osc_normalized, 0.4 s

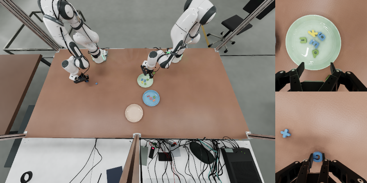R 348 -633 32, 0 0 -100, 38 -93 0, 29. L 304 153 81, 1 -1 -100, -93 -36 -1, 75. Camera 854 30 1051, -33 -1 -94, 0 100 -1

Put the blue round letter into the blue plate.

[0.099, 0.319, 0.156, 0.040, -0.030, 0.002, 1.00, -0.116, 0.104, 0.017, 0.004, 0.001, -0.227, -0.68]
